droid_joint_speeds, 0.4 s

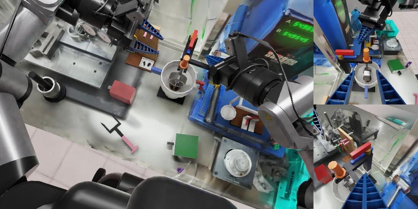R joints -65 -60 38 -107 106 -55 100, 512 -41 302, 52 61 -60, 75 -66 -1, 0. L joints -78 65 -57 -59 -28 -78 -9, 479 121 337, 5 -91 -41, -100 -5 0, 45. Camera 159 44 882, 26 3 -96, 33 -94 6

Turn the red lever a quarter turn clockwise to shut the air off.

[-0.11, 0.13, 0.04, 0.14, 0.03, -0.05, -0.04, 1.00, -0.05, 0.03, -0.12, 0.00, 0.10, 0.02, 0.05, 0.56]
